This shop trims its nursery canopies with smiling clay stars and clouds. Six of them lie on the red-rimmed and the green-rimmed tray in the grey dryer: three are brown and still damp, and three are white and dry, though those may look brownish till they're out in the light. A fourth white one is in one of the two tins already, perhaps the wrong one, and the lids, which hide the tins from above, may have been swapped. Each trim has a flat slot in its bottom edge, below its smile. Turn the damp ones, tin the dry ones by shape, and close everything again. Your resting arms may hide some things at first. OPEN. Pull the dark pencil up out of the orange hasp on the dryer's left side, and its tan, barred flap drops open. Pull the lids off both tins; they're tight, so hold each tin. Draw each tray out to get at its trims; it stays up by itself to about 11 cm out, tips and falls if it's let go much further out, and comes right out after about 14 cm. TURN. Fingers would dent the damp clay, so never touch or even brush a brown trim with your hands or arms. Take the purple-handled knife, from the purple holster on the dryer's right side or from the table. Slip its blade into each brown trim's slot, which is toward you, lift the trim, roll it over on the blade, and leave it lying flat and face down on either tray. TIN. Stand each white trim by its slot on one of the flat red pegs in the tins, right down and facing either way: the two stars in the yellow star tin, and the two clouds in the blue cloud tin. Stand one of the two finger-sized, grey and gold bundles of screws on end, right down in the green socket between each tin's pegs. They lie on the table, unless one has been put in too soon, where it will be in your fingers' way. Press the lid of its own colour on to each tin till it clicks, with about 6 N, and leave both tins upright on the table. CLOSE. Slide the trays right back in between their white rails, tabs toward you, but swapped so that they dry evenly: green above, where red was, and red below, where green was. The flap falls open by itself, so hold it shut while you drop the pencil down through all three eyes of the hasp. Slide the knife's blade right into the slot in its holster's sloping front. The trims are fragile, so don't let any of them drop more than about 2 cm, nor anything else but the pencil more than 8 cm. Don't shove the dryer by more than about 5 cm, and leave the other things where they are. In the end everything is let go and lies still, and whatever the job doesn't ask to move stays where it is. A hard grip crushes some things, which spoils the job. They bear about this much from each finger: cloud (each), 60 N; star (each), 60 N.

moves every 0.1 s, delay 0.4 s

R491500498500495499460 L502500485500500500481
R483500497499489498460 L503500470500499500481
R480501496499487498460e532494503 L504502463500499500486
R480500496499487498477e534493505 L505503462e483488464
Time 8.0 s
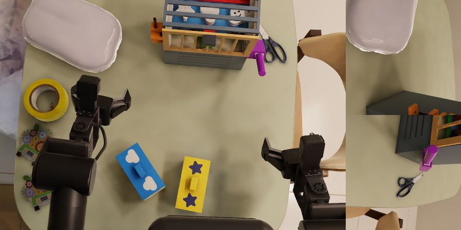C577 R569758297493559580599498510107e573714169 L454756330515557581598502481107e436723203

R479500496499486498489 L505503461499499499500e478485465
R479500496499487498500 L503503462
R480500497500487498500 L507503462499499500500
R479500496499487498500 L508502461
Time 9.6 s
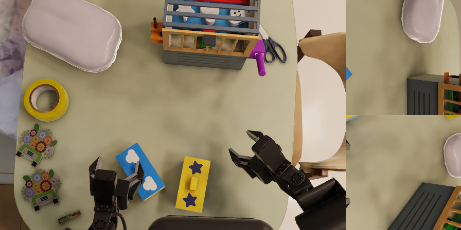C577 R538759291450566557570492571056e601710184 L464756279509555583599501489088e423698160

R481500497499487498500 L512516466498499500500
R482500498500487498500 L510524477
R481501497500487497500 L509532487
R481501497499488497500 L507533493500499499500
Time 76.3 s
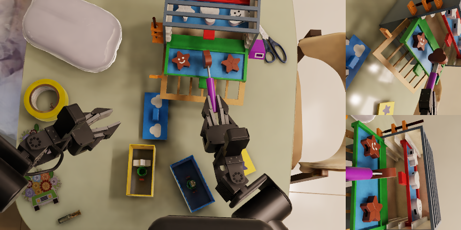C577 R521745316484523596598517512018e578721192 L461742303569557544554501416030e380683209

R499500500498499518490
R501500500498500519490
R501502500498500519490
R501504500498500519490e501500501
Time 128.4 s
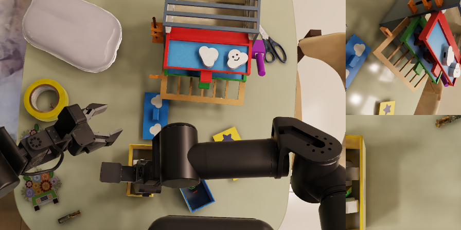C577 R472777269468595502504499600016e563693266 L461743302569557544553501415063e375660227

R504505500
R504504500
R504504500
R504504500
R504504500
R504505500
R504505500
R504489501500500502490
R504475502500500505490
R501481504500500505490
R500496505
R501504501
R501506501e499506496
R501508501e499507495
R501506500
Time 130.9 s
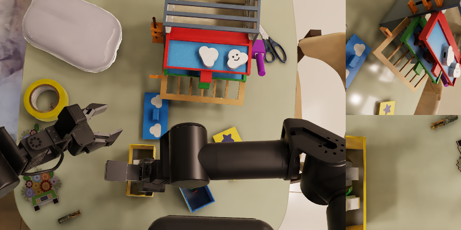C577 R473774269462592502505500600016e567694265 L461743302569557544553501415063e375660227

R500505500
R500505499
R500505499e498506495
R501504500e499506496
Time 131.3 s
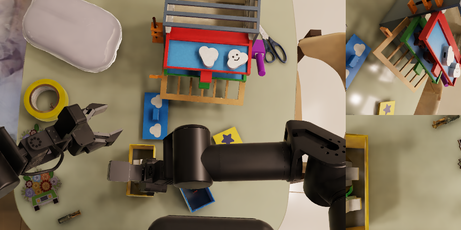C577 R474776269461592502505500600016e568694264 L461743302569557544553501415063e375660227

hold
hold
hold
R500503501
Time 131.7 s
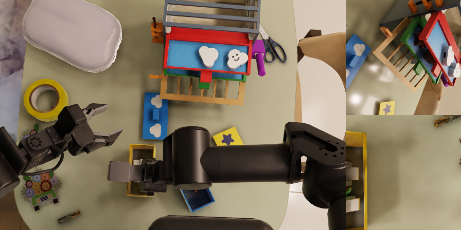C577 R473778269461592502505500600016e568695263 L461743302569557544553501415063e375660227

R500506501
R500506500
R500507499
R500508499
R500507499
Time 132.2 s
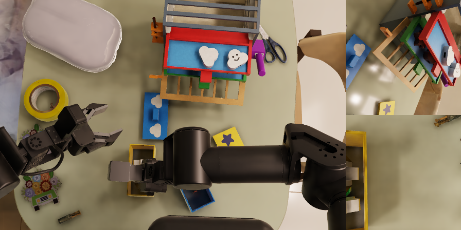C577 R473779269461592502505500600016e568696263 L461743302569557544553501415063e375660227

R500503499500500499514
R499501499500500499513
R499500499500500500511
hold
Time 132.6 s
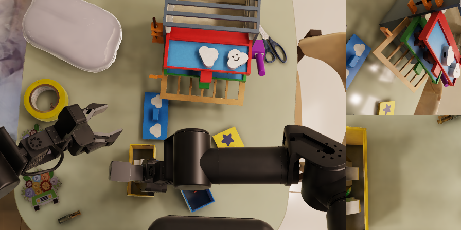C577 R474781269461592502505500600016e568697262 L461743302569557544553501415063e375660227

hold
hold
hold
hold
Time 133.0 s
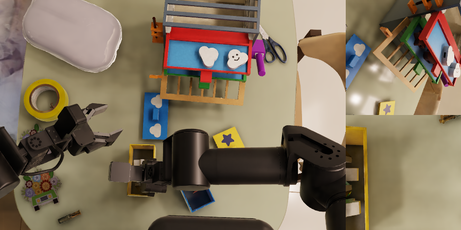C577 R474782269462592502505500600027e567697262 L461743302569557544553501415063e375660227

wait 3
R500485500
R500470500
R498468503501499501500
R502471505
R507471504501500501500
R518477509502503504500
R529485513502506506500
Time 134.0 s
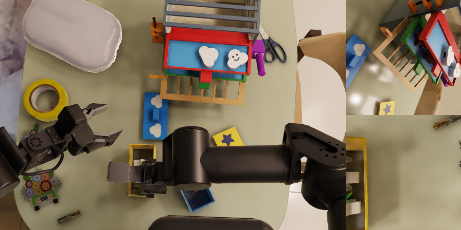C577 R473775268462592502505500600028e569696263 L461743302569557544553501415063e375660227

R533493513502507505500
R531492511502506505500
R532491510502506505500
R536491512502507505500e544497478
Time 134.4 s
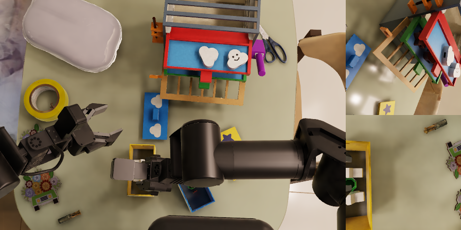C577 R478765270458590504507499600028e576693263 L461743302569557544553501415063e375660227

R523495507501505503500e527500484
R522495506501505504500 L511505491498500504466
R526492509502505506500 L521510483495501508466
R537493513502507505500 L531507479494503509475
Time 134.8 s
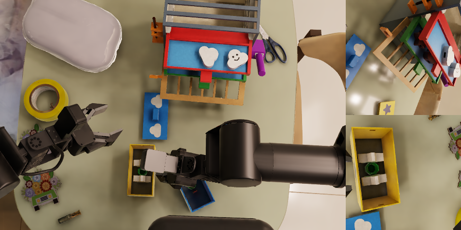C577 R491761275452587511516496599028e593691258 L461743302569557544553501415063e375661227

R523496507501505503500 L520501490498502505492
R523495507501504503500 L521501490498502505500
R528492509502505505500 L522509485496502509500
R538492513502508505500 L533507480495504509500
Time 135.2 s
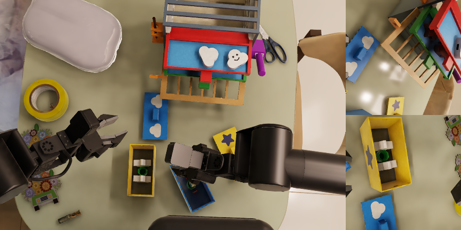C577 R501758279446583517524495597028e605689251 L465747298564565540553500415033e375662229

R523496506501505503500 L521502489498502505500
R523496507501504503500 L521502490498502505500
R527492509501505505500 L522508485496502509500
R538493513502508505500e523486468 L532507481495504509500
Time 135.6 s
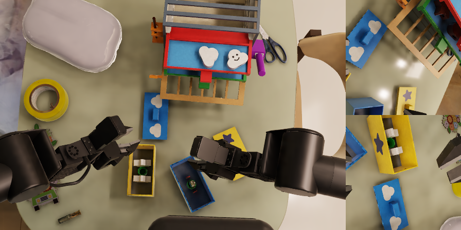C577 R511755283443579523531495595028e616684243 L473750291557575535551501414028e378666235

R523496507501505503500e513494478 L522502490498503505500
R523497505501504503500 L520504491498502505500
R528492509502505505500 L521509486496501509500
R538493512502508505500 L530509481495503509500e537530527
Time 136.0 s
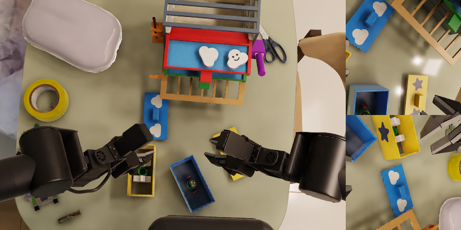C577 R521752287439574529539495592028e624679235 L481754285549583528549501413028e384672244

R525498508501505503500 L521504491498503505500e525521515
R525498507500505503500 L521506489497502505500
R529493510501506505500 L521510484495501509500
R537494512502507504500 L528510481495503509500
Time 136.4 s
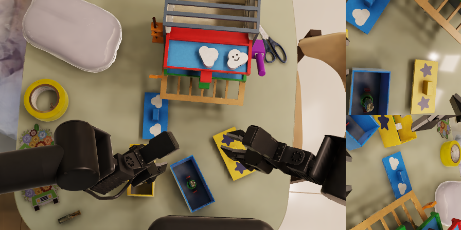C577 R531749290436569535545496589028e629674226 L489757279539589523547502412028e393680253

R525498508501504502500 L520507489497502506500
R520499506500504502500 L516505492498502504500
R518496506501504503500 L513506492498501505500
R520498506501504502500 L513505491498501505500
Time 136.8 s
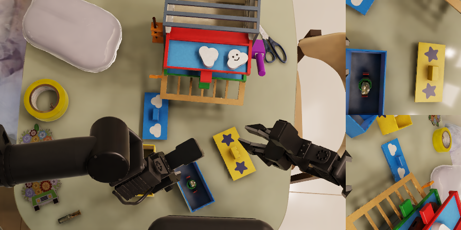C577 R542746293435563542552497585028e633669220 L498760273530594516545501411028e405688260

R516499505500503502500 L511504494498501504500
R513499504 L508503496499501503500
R511499504500502501500 L506503497499501503500
R509499504 L505502496
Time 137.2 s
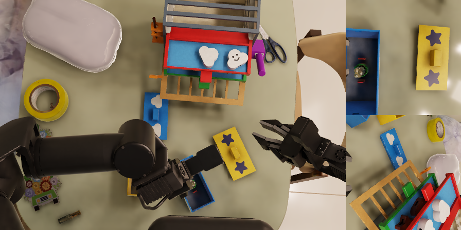C577 R549744296435560546557498582028e634666216 L504763268523597512543501410028e416692265

R509500503501502501500 L505502498499501502500
R509499503 L505502497499501502500
R510500502500502500500 L505502498500501503500
R506501501 L503501499
